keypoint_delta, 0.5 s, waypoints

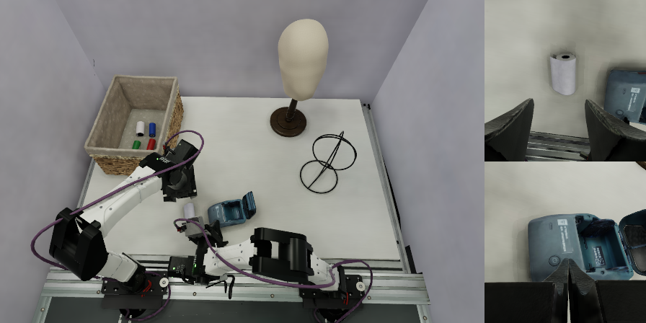R -83 934 319, 5 20 98, 90 -44 4, 0. L -191 880 389, -6 95 32, 99 0 17, 51. Camera 991, 0 86 51, 100 0 0

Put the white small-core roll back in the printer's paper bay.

R503516499503527492503527494 L514514492499503498491501489
